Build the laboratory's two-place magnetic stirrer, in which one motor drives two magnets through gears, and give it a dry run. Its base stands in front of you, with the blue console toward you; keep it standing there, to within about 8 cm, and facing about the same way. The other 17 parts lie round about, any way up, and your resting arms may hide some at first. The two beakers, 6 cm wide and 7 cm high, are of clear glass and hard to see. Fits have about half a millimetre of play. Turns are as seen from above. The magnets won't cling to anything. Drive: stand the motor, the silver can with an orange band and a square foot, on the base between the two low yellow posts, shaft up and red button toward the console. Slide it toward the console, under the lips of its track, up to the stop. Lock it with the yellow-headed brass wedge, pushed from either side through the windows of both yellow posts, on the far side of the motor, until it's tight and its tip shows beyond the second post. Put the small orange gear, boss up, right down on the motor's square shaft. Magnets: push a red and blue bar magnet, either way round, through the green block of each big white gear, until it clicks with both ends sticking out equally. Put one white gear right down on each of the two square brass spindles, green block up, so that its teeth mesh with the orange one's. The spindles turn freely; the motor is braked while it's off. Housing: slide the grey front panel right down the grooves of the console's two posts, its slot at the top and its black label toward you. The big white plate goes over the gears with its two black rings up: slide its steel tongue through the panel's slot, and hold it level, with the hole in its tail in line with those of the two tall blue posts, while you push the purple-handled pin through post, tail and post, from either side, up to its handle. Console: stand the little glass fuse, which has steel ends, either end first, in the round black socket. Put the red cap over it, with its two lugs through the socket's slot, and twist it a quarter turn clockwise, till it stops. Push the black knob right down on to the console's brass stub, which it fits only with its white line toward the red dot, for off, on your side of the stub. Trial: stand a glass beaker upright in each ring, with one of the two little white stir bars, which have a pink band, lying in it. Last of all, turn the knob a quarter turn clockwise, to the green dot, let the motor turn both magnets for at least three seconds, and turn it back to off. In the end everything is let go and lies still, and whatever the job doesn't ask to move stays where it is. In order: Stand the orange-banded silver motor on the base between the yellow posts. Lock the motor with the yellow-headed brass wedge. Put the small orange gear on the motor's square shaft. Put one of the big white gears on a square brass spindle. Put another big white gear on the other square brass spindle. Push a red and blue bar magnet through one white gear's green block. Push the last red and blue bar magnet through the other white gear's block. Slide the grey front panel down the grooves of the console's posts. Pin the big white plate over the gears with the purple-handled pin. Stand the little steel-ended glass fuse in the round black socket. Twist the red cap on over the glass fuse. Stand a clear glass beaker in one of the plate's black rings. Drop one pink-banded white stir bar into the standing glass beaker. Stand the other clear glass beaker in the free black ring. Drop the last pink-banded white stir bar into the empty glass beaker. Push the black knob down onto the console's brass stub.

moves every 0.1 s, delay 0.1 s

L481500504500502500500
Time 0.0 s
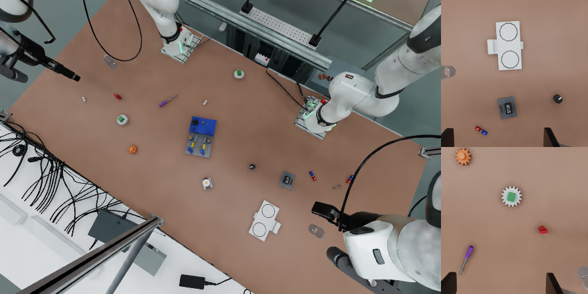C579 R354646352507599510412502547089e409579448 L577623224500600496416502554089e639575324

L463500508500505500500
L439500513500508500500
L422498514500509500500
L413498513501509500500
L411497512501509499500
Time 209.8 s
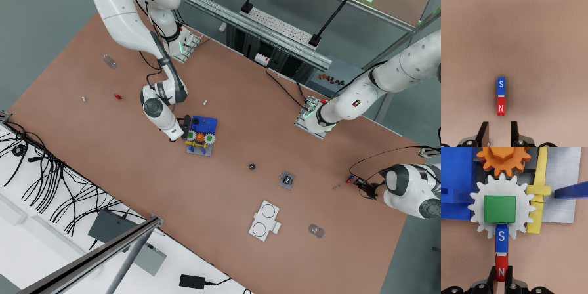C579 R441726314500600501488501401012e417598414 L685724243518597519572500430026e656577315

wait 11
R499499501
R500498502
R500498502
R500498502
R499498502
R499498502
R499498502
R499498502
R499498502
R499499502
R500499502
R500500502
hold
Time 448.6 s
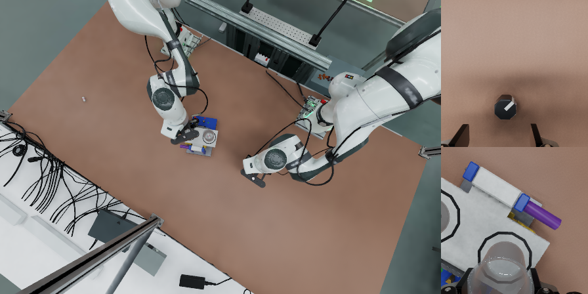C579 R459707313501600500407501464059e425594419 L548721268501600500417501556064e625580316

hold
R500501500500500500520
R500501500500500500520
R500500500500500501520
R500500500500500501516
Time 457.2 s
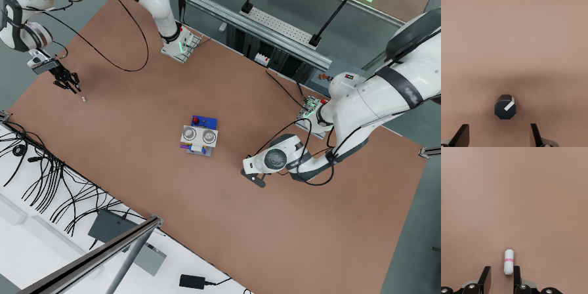C579 R279733383535572440413501451027e354618447 L548721268501600500417501556064e625580316

R502516487
R501513489
R500511490
R499508491
R499509490
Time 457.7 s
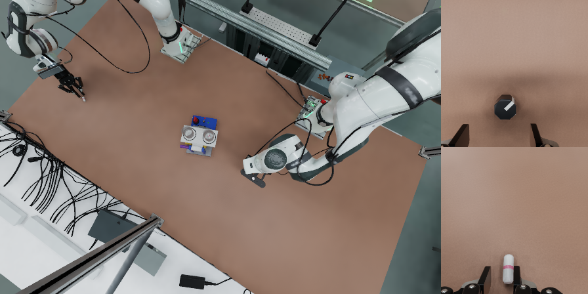C579 R281737380534572439412501452027e354620445 L548721268501600500417501556064e625580316

R500509490
R500509490
R500509491
R499508492
R499508492
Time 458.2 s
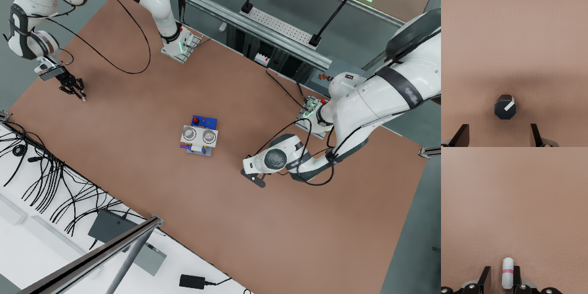C579 R281739379534572439412501452027e354620445 L548721268501600500417501556064e625580316

R499507492
R498507492
R498507493
R498506493
R498506494
R498505494
R497505495
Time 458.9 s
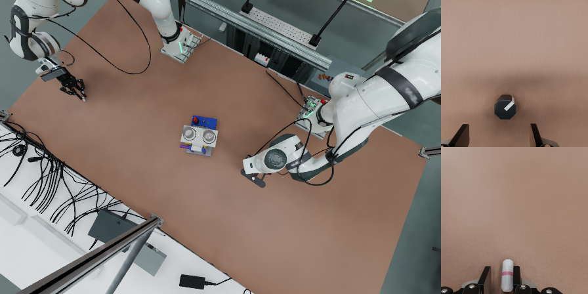C579 R282740378534572439412501452027e354621444 L548721268501600500417501556064e625580316

R497503496
R495501498
R495499499
R496499500
R498499501
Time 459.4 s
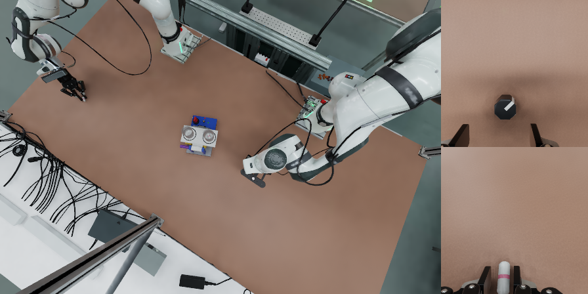C579 R281741376534571438412500452027e353622444 L548721268501600500417501556064e625580316

hold
R502499500
R502499500
R503499500
R502499501
R502499501
R502499501
hold
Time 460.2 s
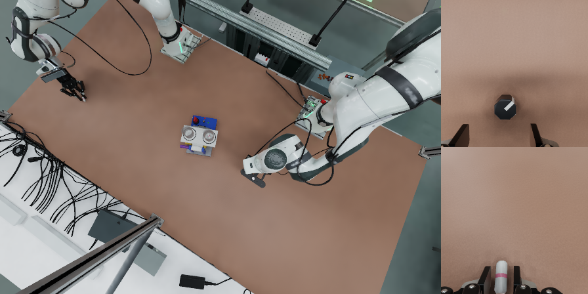C579 R281741376534570438412500452027e352623445 L548721268501600500417501556064e625580316

hold
hold
R500499501501500500494
R500499501501500500494
R500500501501500500494
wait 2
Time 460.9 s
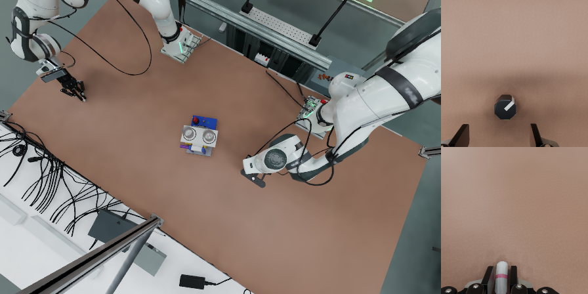C579 R281741376534570438412500452021e352623445 L548721268501600500417501556064e625580316

hold
hold
hold
hold
hold
R501500501501500500493
R500499501501500500493
R500499500500500500493
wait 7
R501499500500500500487
